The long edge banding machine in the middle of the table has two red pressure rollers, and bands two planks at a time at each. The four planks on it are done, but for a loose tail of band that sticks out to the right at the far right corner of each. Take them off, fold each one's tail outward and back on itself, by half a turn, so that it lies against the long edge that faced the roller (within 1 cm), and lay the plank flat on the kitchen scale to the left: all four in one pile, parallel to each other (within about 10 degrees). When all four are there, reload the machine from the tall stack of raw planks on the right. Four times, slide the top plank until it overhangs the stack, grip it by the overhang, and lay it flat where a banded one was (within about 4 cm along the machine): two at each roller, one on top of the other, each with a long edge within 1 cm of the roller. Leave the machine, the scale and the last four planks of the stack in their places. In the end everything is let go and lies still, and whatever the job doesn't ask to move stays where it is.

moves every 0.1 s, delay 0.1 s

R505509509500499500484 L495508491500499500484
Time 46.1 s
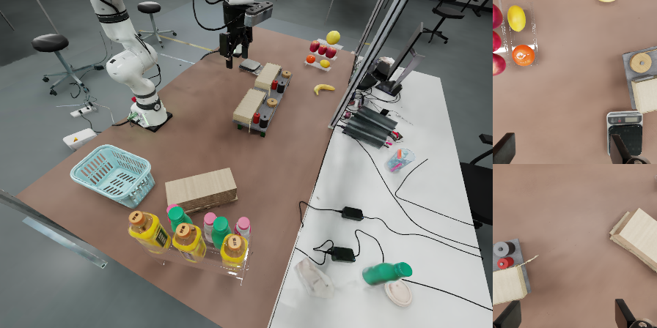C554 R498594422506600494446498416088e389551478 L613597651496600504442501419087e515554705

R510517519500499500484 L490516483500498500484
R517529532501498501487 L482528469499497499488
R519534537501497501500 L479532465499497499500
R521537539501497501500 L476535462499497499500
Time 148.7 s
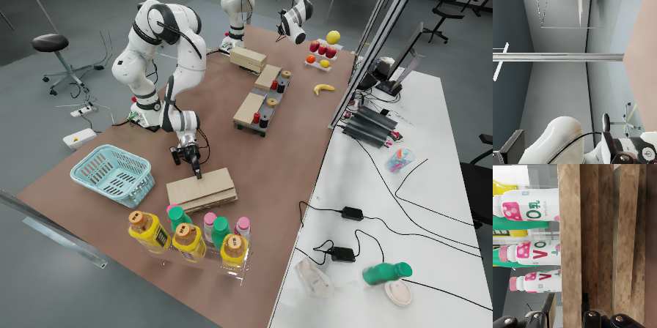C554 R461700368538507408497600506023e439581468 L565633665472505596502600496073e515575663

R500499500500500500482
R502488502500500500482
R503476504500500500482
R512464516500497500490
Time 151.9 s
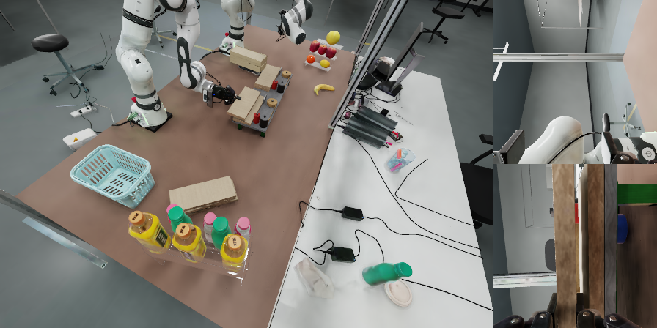C554 R504693507593507465493600502018e419570516 L565633665472505596502600496073e515575663

R502500500
hold
hold
R500499500501500501528
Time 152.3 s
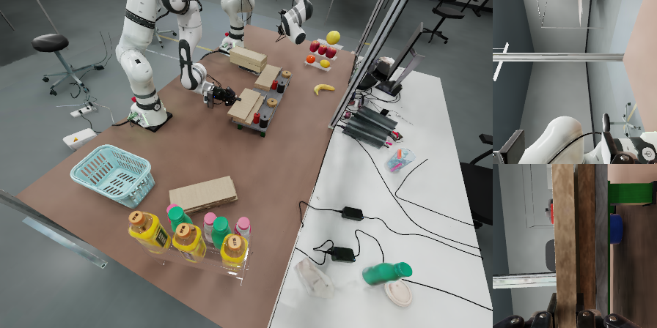C554 R504694507593506464494600502018e421572517 L565633665472505596502600496073e515575663

R500498500501500500528
R500499500500500500528
R500501501499499500520
R492501504500499500511
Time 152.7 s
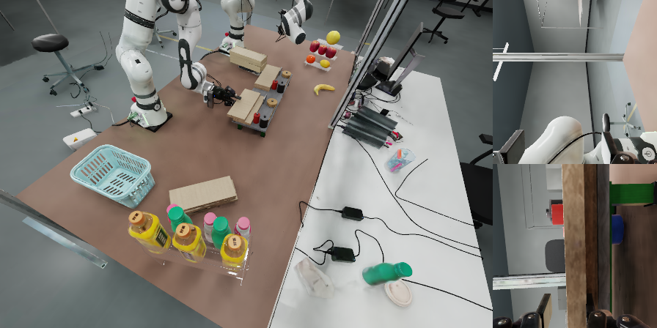C554 R504694507593507464494600502039e420571517 L565633665472505596502600496073e515575663

R483501506
R478499507
R480499508
R490490504
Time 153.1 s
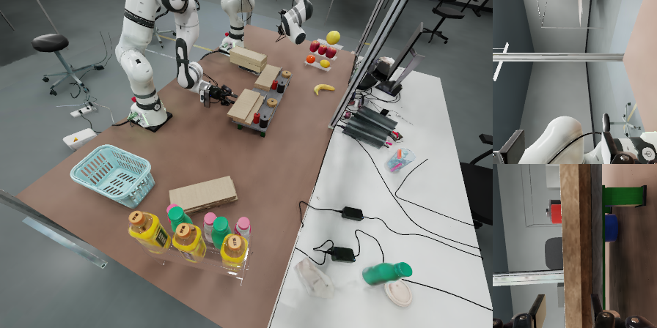C554 R498694509594507465494600502046e418570518 L565633665472505596502600496073e515575663

R497482500
R505482496
R509492495
R514500494
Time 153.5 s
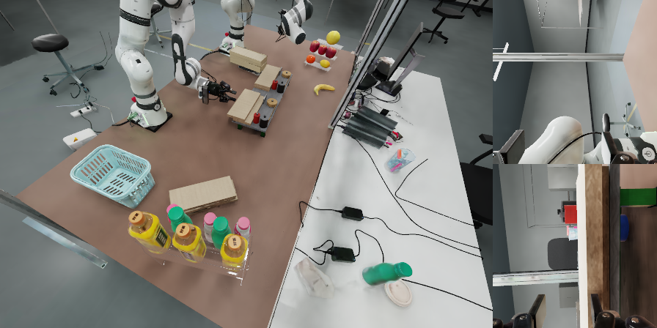C554 R498688509593506465494600502046e414566515 L565633665472505596502600496073e515575663

R516502494
R517502495
R517502495
R516501495
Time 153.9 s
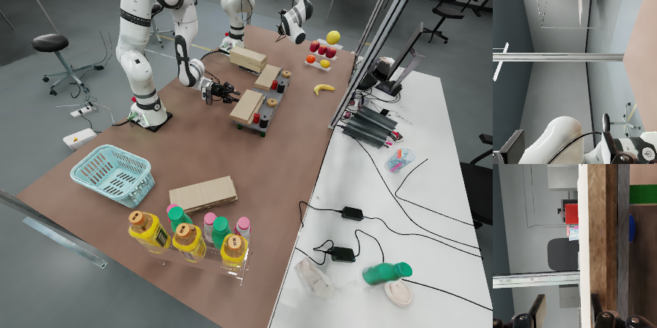C554 R504688507593506465494600502046e416567513 L565633665472505596502600496073e515575663

R515501494
R509502497
R503502499
hold
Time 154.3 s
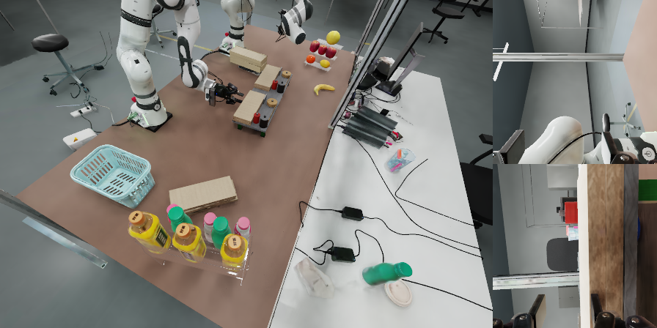C554 R508688505593507465494600502046e417567512 L565633665472505596502600496073e515575663

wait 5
R491494504
R480489508
R474472510
R476459508
